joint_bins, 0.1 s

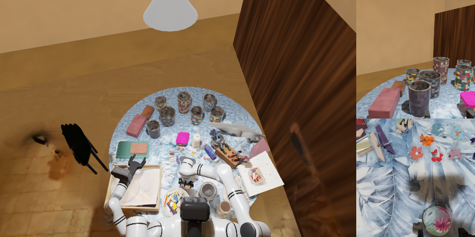R joints 92 111 -150 -50 -91 -71 261, 313 26 64, 1 0 -100, -23 -97 0, 61. L joints 10 -122 55 105 104 62 -120, 423 317 235, 92 -27 -28, -28 -96 1, 62. Camera -96 50 1432, 56 2 -83, 2 -100 -1

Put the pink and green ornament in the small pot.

128 129 128 132 128 128 125 255 128 128 128 128 128 128 128 255
